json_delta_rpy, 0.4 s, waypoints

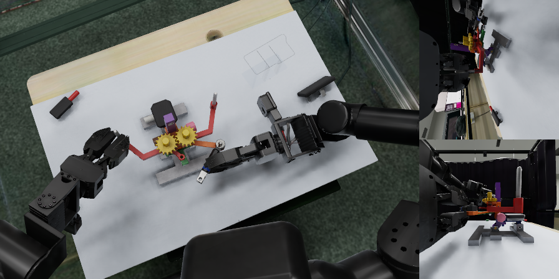R 320 -49 104, 9 100 2, -1 2 -100, 18. L 451 125 155, 57 -62 -53, 73 68 0, 9. Camera 131 40 1046, 25 -12 -96, -39 -92 1

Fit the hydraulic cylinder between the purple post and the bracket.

{"right": {"position": {"x": 10.6, "y": 10.0, "z": 0.8}, "rotation": {"roll": 0.1, "pitch": 0.6, "yaw": -16.5}, "grip": 0.00}, "left": {"position": {"x": 2.5, "y": -0.2, "z": 0.3}, "rotation": {"roll": 0.3, "pitch": -0.2, "yaw": -0.5}, "grip": 0.00}}
